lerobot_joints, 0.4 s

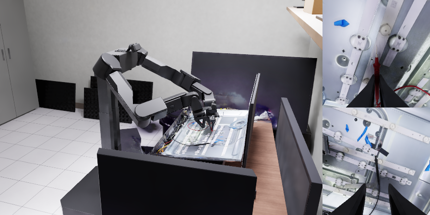R joints -51 20 53 -81 -42 -26 85, 666 -118 196, 32 7 -95, 30 -95 3, 35. L joints 64 -8 -76 42 47 -36 -67, 689 62 106, 12 -1 -99, -95 -30 -12, 7. Torso joints 60. Base. Camera 958 -1675 875, -31 89 -34, 94 33 0
{"right_j1.pos": -51.0, "right_j2.pos": 20.2, "right_j3.pos": 52.8, "right_j4.pos": -81.0, "right_j5.pos": -42.3, "right_j6.pos": -25.7, "right_j7.pos": 84.7, "right_grip.pos": 35, "left_j1.pos": 64.2, "left_j2.pos": -8.1, "left_j3.pos": -75.6, "left_j4.pos": 41.5, "left_j5.pos": 47.4, "left_j6.pos": -36.1, "left_j7.pos": -66.7, "left_grip.pos": 7, "t1.pos": 60.0, "forward.pos": 0.0, "left.pos": 0.0, "turn_left.pos": 0.0}

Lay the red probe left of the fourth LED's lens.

{"right_j1.pos": -51.0, "right_j2.pos": 20.2, "right_j3.pos": 52.8, "right_j4.pos": -81.0, "right_j5.pos": -42.3, "right_j6.pos": -25.7, "right_j7.pos": 84.7, "right_grip.pos": 34, "left_j1.pos": 63.9, "left_j2.pos": -8.1, "left_j3.pos": -75.6, "left_j4.pos": 41.5, "left_j5.pos": 47.4, "left_j6.pos": -36.1, "left_j7.pos": -66.7, "left_grip.pos": 0, "t1.pos": 60.0, "forward.pos": 0.0, "left.pos": 0.0, "turn_left.pos": 0.0}
